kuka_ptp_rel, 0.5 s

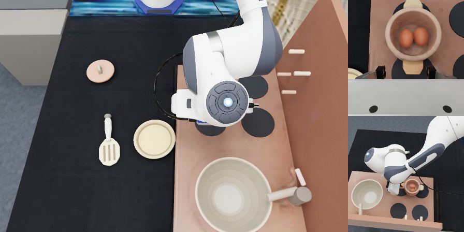R joints 13 44 0 -80 7 96 58, 604 173 132, -48 1 -88, 2 100 -1, 60. Camera 946 94 737, -46 -2 -89, -1 100 -2

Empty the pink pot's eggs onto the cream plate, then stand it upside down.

PTP_REL {A1 0.30, A2 0.61, A3 0.21, A4 0.98, A5 0.22, A6 -0.70, A7 0.52}
GRIP(60.3)
